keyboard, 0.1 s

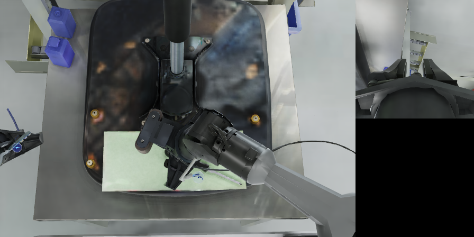R 3 811 184, -20 98 10, -41 1 -91, 37. L -337 791 211, -10 87 48, -98 0 -20, 23. Camera 919, 0 95 30, 100 0 0

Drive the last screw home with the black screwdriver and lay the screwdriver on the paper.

R> f5 l1
